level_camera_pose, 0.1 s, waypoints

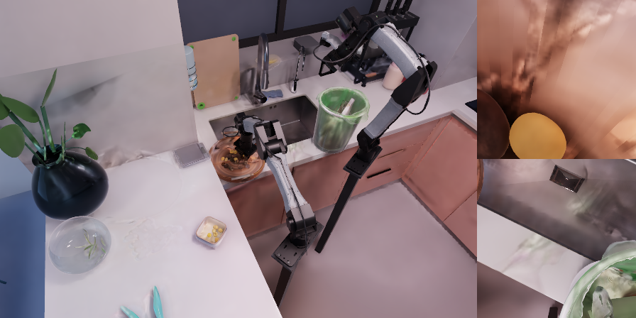R 356 651 1039, -36 88 31, 65 0 76, 98. L 31 1092 959, -4 99 11, 76 10 -64, 33. Camera 969, 0 76 65, 100 0 0
R589663510464588531565500576098 L508773490496599511576510436033

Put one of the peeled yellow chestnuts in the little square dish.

L507773490495599511576511436032
